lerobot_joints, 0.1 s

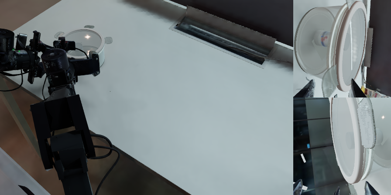R joints 55 136 97 26 12 98, 400 241 115, 69 68 -25, -25 -10 -96, 67. L joints 1 83 23 35 9 -85, 382 286 88, 89 -13 -44, 43 -6 90, 40. Camera 4 -390 748, 50 39 -77, 62 -78 0
{"right_j1.pos": 55.3, "right_j2.pos": 136.0, "right_j3.pos": 96.7, "right_j4.pos": 26.1, "right_j5.pos": 12.1, "right_j6.pos": 98.2, "right_grip.pos": 77, "left_j1.pos": 1.5, "left_j2.pos": 83.2, "left_j3.pos": 23.3, "left_j4.pos": 35.0, "left_j5.pos": 8.9, "left_j6.pos": -85.1, "left_grip.pos": 45}

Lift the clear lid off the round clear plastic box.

{"right_j1.pos": 55.1, "right_j2.pos": 137.1, "right_j3.pos": 98.5, "right_j4.pos": 25.0, "right_j5.pos": 12.0, "right_j6.pos": 98.1, "right_grip.pos": 76, "left_j1.pos": 1.1, "left_j2.pos": 84.0, "left_j3.pos": 23.7, "left_j4.pos": 35.8, "left_j5.pos": 7.8, "left_j6.pos": -85.6, "left_grip.pos": 39}
